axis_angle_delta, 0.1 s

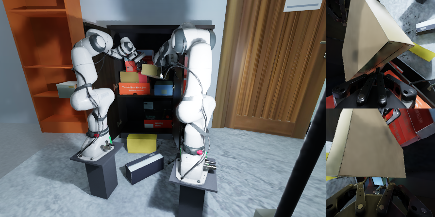R 644 50 771, 64 35 -68, 76 -15 64, 56. L 671 232 767, 26 -49 -83, -66 54 -52, 0. Camera -730 -333 921, 91 26 -33, 27 -96 1

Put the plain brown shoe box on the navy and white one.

right position: -4.8 2.6 1.6; rotation: 0.93 0.18 0.33 6.0; gripper: 5.6
left position: -3.3 -3.7 0.8; rotation: -0.32 0.84 -0.45 7.6; gripper: 0.0
